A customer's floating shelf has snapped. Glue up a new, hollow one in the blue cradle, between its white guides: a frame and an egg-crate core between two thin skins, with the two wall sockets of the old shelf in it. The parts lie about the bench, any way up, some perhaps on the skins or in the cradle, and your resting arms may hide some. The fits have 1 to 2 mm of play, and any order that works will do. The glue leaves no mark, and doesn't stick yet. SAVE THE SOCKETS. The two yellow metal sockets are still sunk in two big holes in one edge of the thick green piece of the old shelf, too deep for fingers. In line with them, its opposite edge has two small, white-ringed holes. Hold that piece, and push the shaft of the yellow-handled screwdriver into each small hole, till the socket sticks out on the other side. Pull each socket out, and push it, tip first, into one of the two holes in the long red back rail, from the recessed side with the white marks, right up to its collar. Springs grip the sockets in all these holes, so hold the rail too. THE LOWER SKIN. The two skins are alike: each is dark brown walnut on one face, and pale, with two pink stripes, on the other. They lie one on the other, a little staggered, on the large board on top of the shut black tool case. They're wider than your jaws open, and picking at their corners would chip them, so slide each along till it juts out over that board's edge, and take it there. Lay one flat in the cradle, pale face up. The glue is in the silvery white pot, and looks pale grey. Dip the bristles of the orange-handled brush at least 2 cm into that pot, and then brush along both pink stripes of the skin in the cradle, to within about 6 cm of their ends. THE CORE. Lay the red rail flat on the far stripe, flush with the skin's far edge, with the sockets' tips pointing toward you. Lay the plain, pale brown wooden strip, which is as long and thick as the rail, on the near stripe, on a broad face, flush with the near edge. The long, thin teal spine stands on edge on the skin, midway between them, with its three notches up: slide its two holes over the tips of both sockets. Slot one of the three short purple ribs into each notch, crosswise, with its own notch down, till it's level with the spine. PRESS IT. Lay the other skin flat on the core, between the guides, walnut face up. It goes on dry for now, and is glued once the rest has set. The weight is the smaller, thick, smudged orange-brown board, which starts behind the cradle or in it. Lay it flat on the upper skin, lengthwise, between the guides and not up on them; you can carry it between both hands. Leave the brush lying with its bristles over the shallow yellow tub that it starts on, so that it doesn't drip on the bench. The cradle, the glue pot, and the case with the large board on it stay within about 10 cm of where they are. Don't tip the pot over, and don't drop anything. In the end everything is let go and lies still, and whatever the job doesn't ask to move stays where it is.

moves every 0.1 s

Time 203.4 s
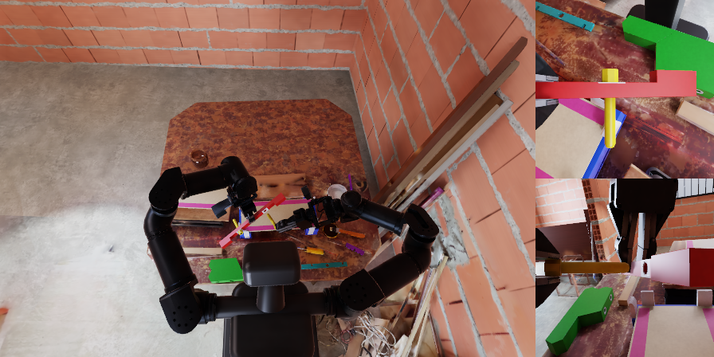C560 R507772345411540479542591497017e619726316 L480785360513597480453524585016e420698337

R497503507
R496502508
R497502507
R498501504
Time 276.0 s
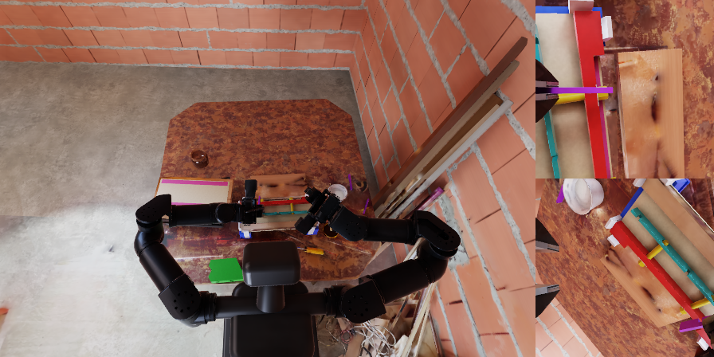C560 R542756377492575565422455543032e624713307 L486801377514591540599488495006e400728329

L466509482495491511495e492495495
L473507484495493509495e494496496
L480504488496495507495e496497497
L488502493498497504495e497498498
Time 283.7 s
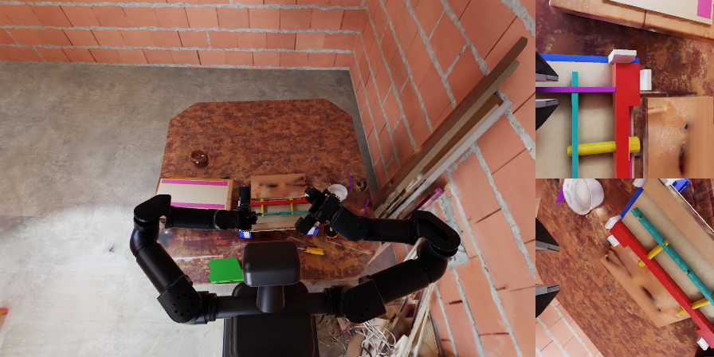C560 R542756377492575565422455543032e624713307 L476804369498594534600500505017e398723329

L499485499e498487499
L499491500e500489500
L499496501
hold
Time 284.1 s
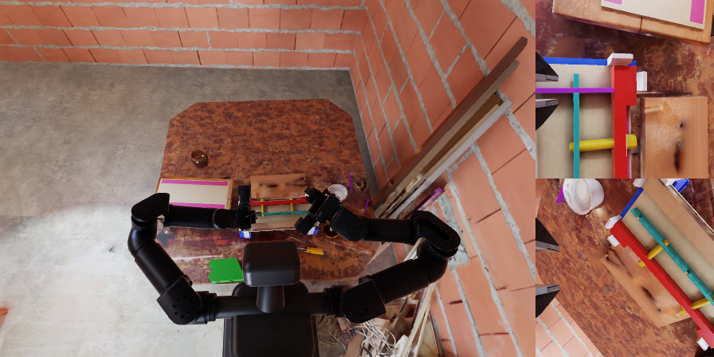C560 R542756377492575565422455543032e624713307 L475801368498594534600500505017e398720329

hold
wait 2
R502502504e500501500
R509506514502501499500e501504499
R520513527503502498500e501507498
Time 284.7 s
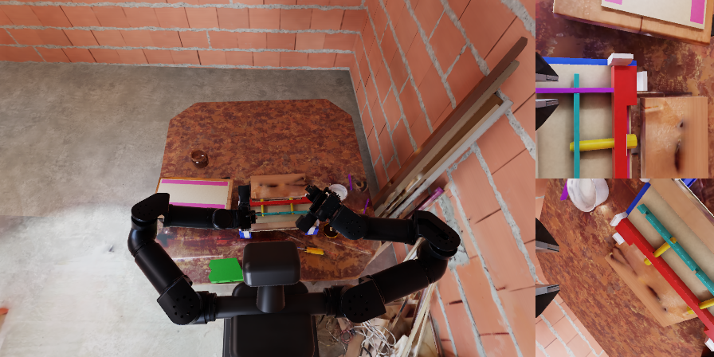C560 R544757382493573567422454542032e624714307 L475801368498594534600500505017e398720329

R531525536503503496500e502511497
R544535542503504494500e503514496
R556548541501503492500e503515494
R569559535499503489500e504516492
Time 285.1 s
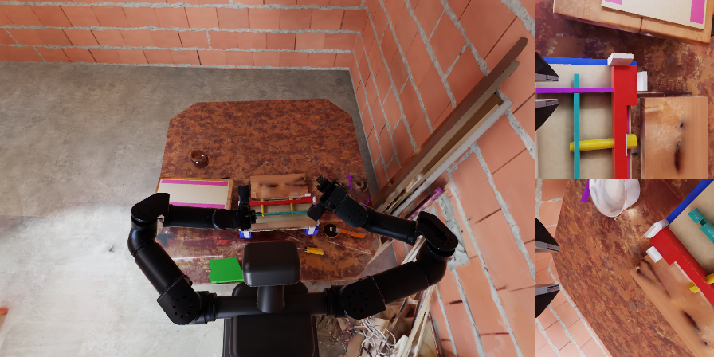C560 R562770400501569572418459540032e625718305 L475801368498594534600500505017e398720329

R579568525497503486500e504516491
R585574512494502485500e503515490
R588577499491501485500e503514489
R587574486490500485500e503512489
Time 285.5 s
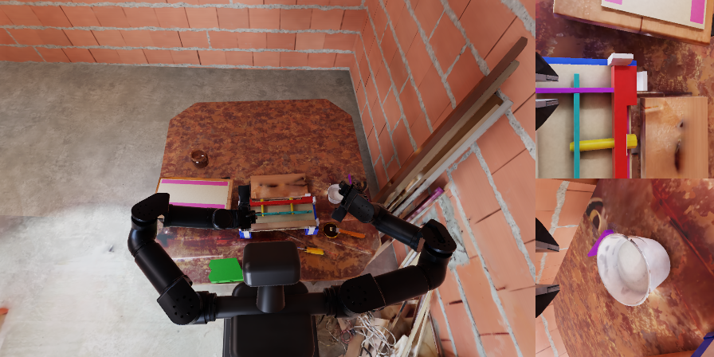C560 R595797406516571568412479542032e627724301 L475801368498594534600500505017e398720329

R581568476489500486500e503510490
R570557472488500488500e502508491
R553542474490500491500e501506494
R533525483494500495500e501504496
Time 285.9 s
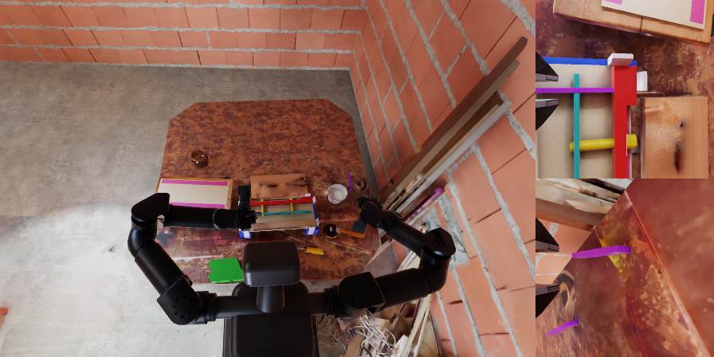C560 R620817398527576559409499542032e628727298 L475801368498594534600500505017e398720329

R514512491497500498500e500502498
R503503497
hold
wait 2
R501508502500499500496
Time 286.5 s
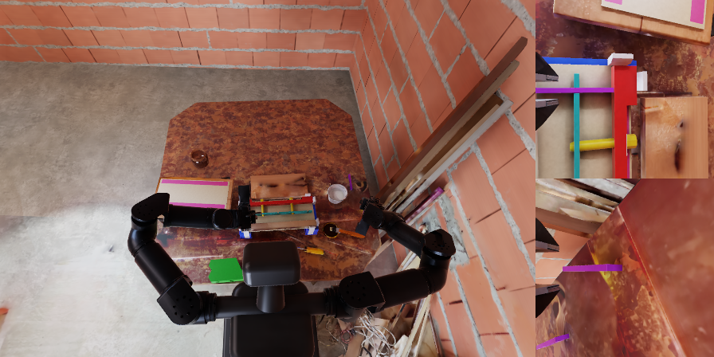C560 R622819397527577558409500542031e628728298 L475801368498594534600500505017e398720329

R502515504
R503519504
R502518503
R502516503
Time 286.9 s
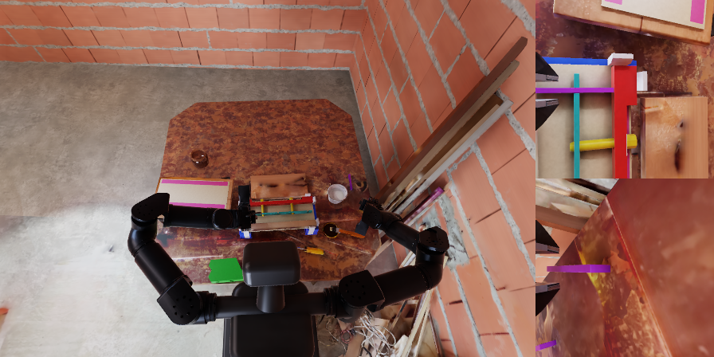C560 R623825399527576559409500542029e626730301 L475801368498594534600500505017e398720329

R502515503
R501510501499500500471
R500505500499500500471
R499502500500500500484
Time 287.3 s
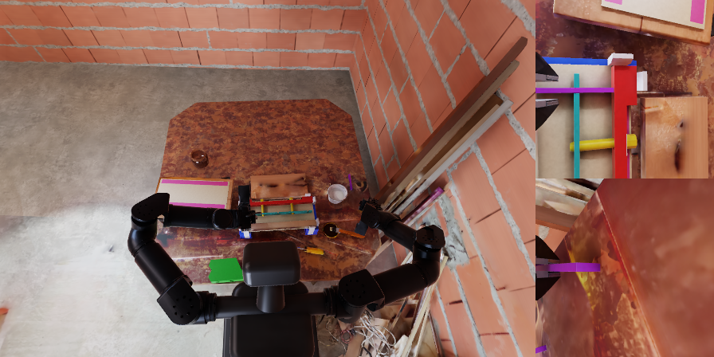C560 R624827400527577558409500542005e625731303 L475801368498594534600500505017e398720329

R499502499500500500495
R499502499500500500495
R499502499500500500495
R499494499
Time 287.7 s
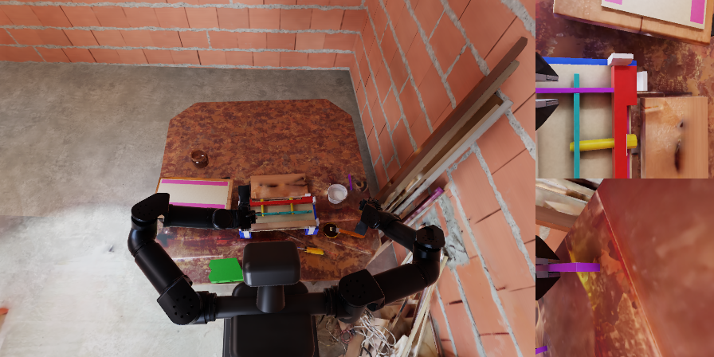C560 R624827400527577558409500542006e625731303 L475801368498594534600500505017e398720329

R499486499
R501474501
R502467504
R502477505
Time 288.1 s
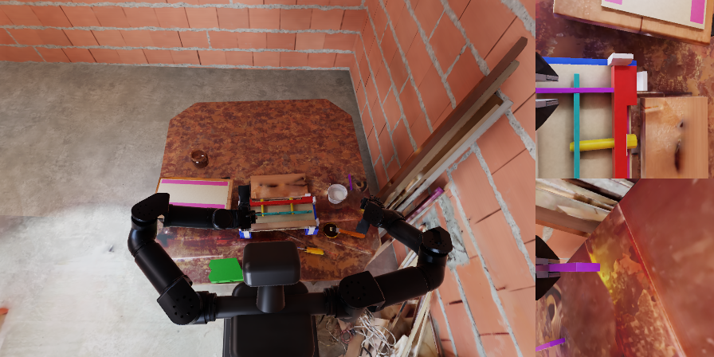C560 R623820399527577558409501542006e627728300 L475801368498594534600500505017e398720329

R501489504
R501497501
R501498501
R501498501
R501497501
R501498501
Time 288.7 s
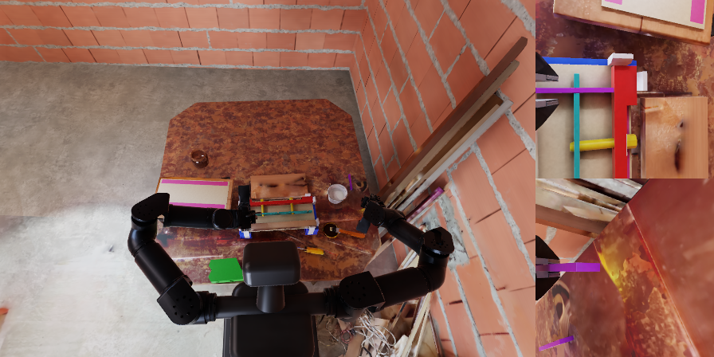C560 R623818400527577558409500542006e627727299 L475801368498594534600500505017e398720329

hold
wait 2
R493493499500499500495
R485487498500497500495
R473481498500495500495
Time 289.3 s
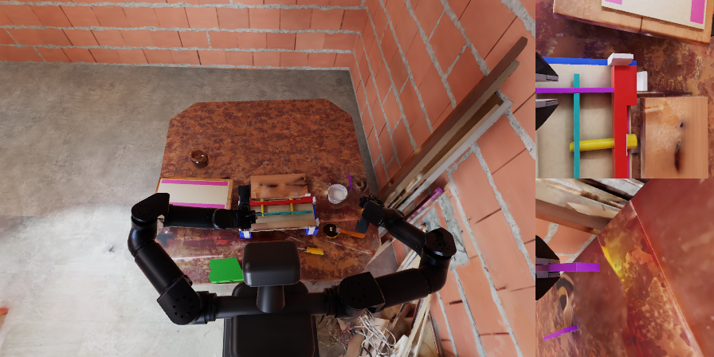C560 R619815399526577558408501540006e628726298 L475801368498594534600500505017e398720329

R467478497500494500495
R464479497500493501495
R466482497500494501495
R468484497500495500495
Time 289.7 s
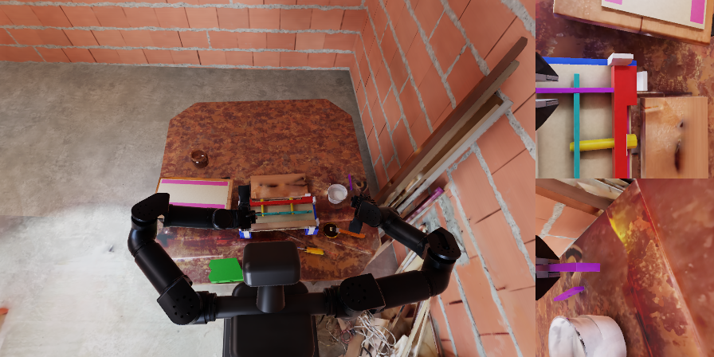C560 R606807397521577560405501532006e629725296 L475801368498594534600500505017e398720329

R467486497500494500495
R466487496500494501495
R467488496500494501495
R466489497500494500495
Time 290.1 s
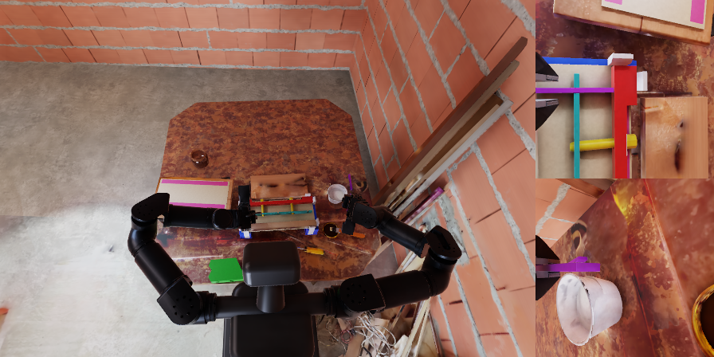C560 R593802394516577561403501525006e628724297 L475801368498594534600500505017e398720329

R464490497500494500495
R463490496500493501495
R464491496500493501495
R463492496500493500495
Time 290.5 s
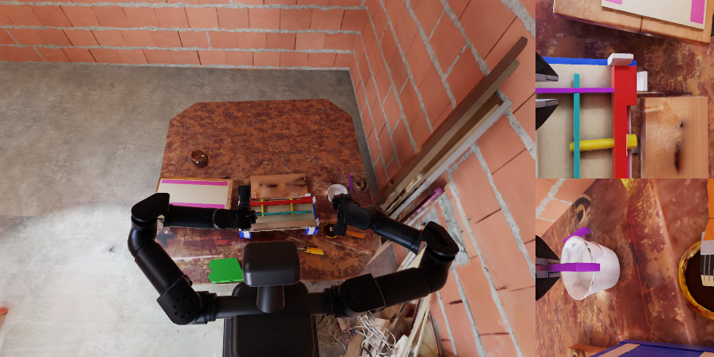C560 R579799392511577562401501516006e627724300 L475801368498594534600500505017e398720329

R464494496500494500495
R463496496500494501495
R462497496500493501495
R463498495500493500495
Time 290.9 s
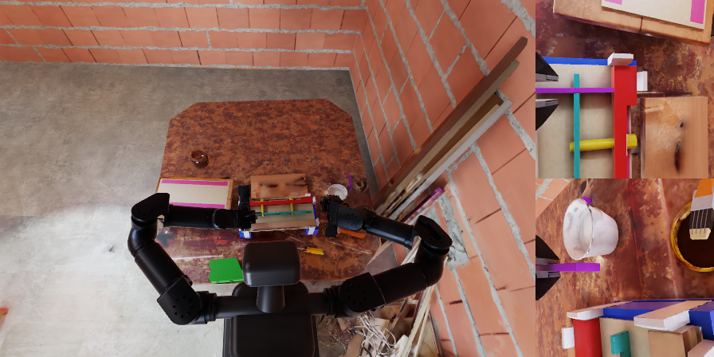C560 R565797390505577563400500508006e625724305 L475801368498594534600500505017e398720329

R463502495500494500495
R465505495500494500495
R470507495499494500495
R478506495499496500495
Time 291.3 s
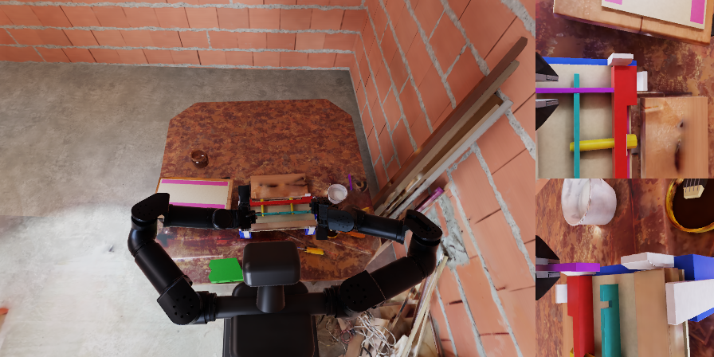C560 R553797388501577564400500501006e621725311 L475801368498594534600500505017e398720329

R483508496499497500495
R486510497499497500495
R489509497
R492508498500498500495
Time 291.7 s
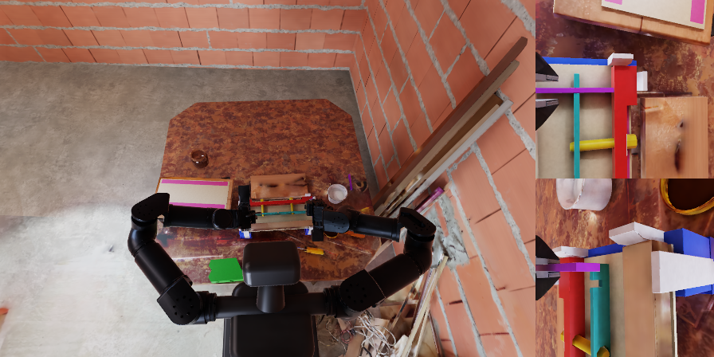C560 R548800387498577564400500497006e619727314 L475801368498594534600500505017e398720329

R493507498
R494506498
R495505499499499500495
R495506499
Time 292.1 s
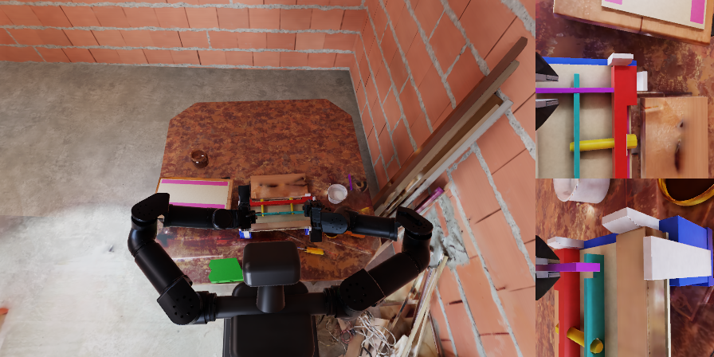C560 R546801387497577563400500496006e618728316 L475801368498594534600500505017e398720329

R496506498
R496505498500499500495
R497504499
R498503499
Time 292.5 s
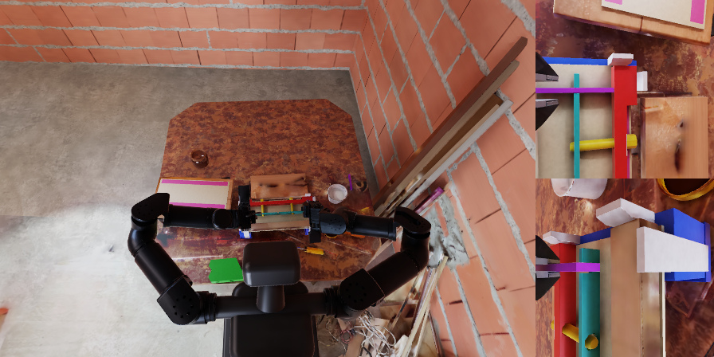C560 R544802387497577564400500495006e618728316 L475801368498594534600500505017e398720329

R499502499
R500502499
R500502499
hold
hold
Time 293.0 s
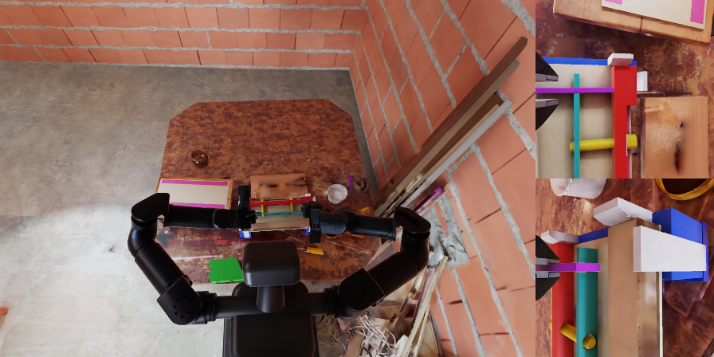C560 R544803387497577563400500495006e618728317 L475801368498594534600500505017e398720329

hold
R500502500
R500503500
R500504500
R500504500
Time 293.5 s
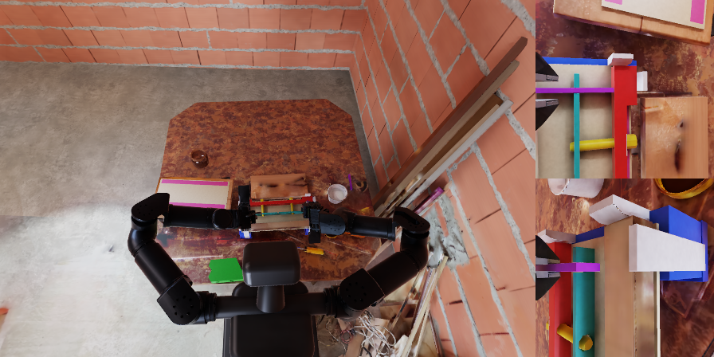C560 R544804387497577563400500495006e617729317 L475801368498594534600500505017e398720329

R500504499
R500504499
R500503500
hold
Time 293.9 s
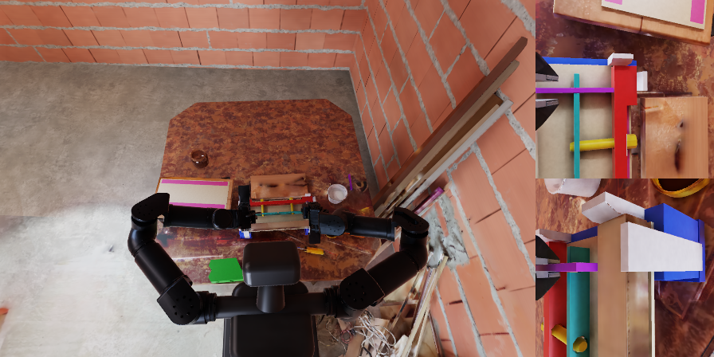C560 R544805387497577563400500495006e617729317 L475801368498594534600500505017e398720329

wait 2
R500501500
R500503499
R500505499
R500505499
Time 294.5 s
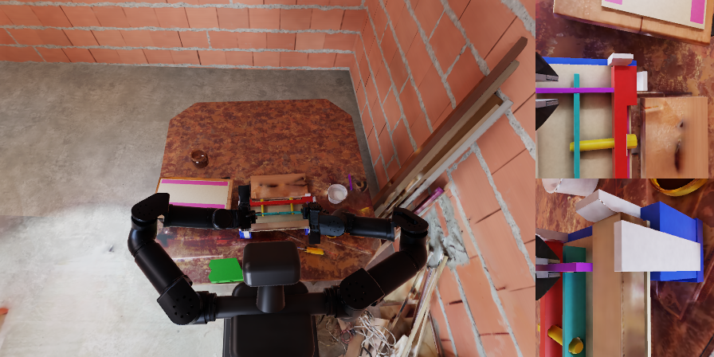C560 R544806386497577563400500495006e617730317 L475801368498594534600500505017e398720329

R500505500
R500505500
R500505499
R500504498
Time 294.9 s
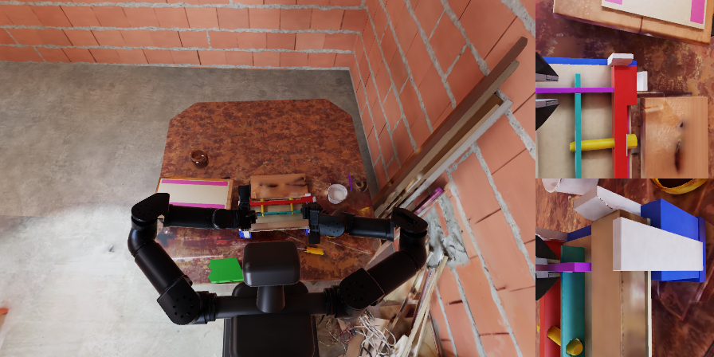C560 R544807387497577564400500495006e617730317 L475801368498594534600500505017e398720329

R500504498
R500502499
hold
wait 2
R500502500
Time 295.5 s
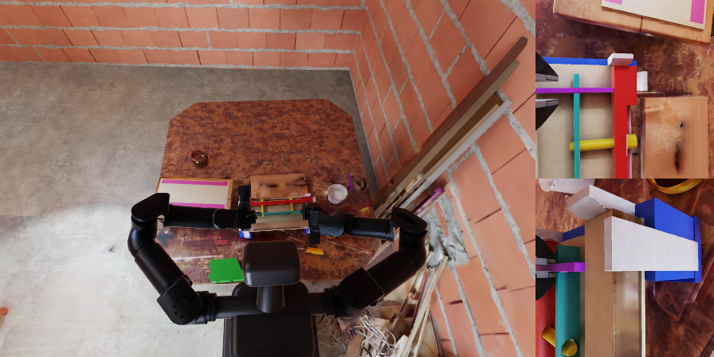C560 R544808387497577563400500495006e617730317 L475801368498594534600500505017e398720329

R500504500
R500504500
R500504500
R500502500
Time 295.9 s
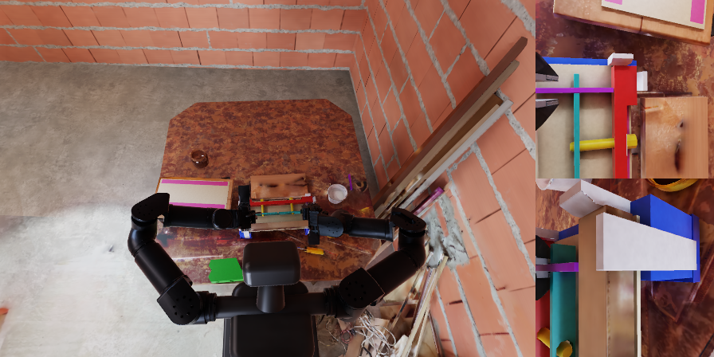C560 R544809387497577564400500495006e616731317 L475801368498594534600500505017e398720329

R500502499
R500502499500500500514
R500502499500500500513
R500502499500500500510
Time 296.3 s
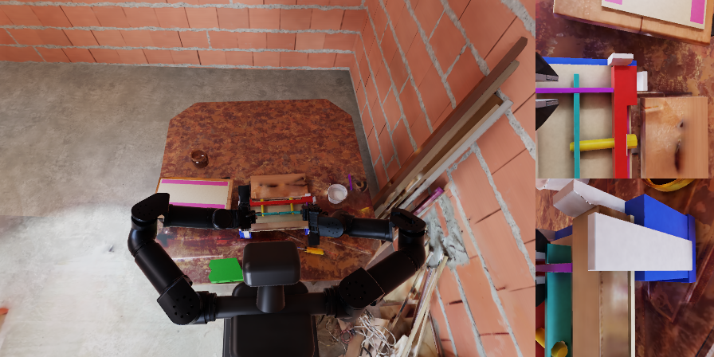C560 R544810386497577563400500495016e616731317 L475801368498594534600500505017e398720329

hold
hold
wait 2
R500492498
R500485495
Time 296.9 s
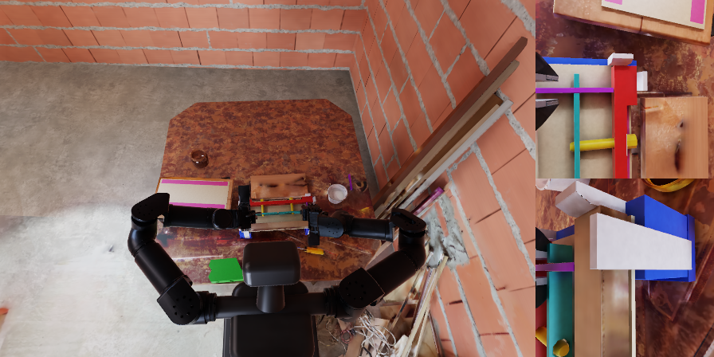C560 R544808385497577563400500495017e617731317 L475801368498594534600500505017e398720329

R501477493
R501473492
R500481496
R500491500
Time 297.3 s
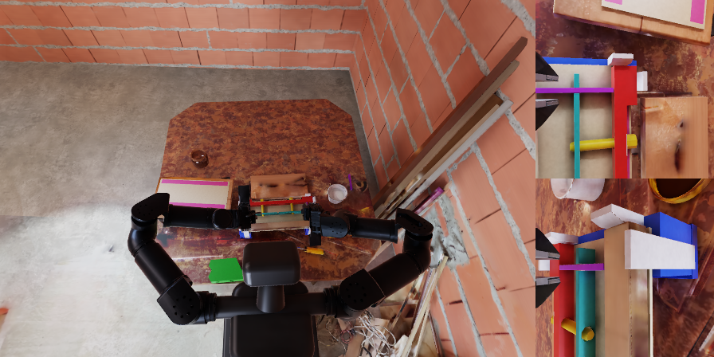C560 R544801383496577564400500495017e619728315 L475801368498594534600500505017e398720329

R501498500
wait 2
R500498505e500500501
R500494518504498500500e498502503
R500490535508496500500e496505505
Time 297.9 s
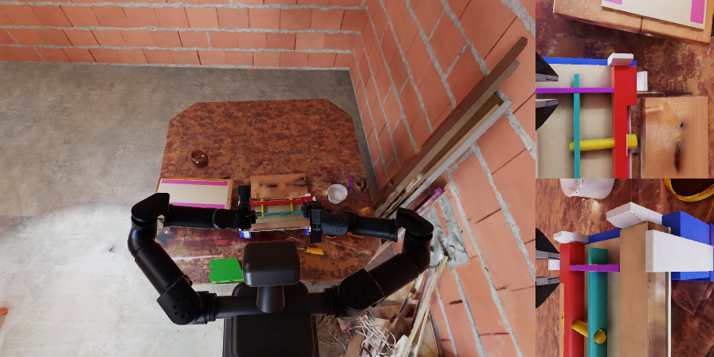C560 R544799388495574567400500492017e618729315 L475801368498594534600500505018e398720329

R502487549511494500500e494508507
R505483561513494499500e492511509
R513482566512495498500e490513510
R521483568511496498500e489516510
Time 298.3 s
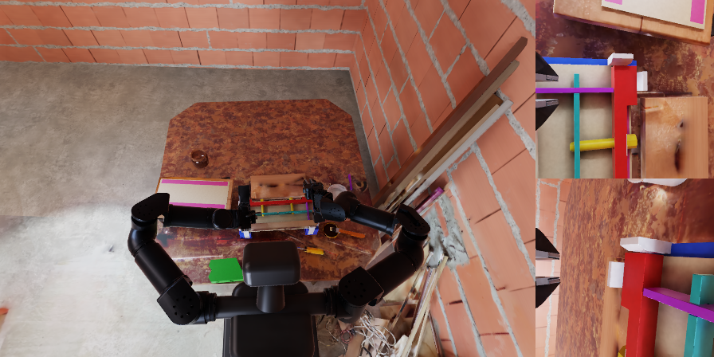C560 R546791414488561578402504482017e615733319 L475801368498594534600500505018e398720329

R534487566509498497500e489518509
R546496559505501497500e488520507
R558507549501504498500e488522506
R567519536496506499500e488523504
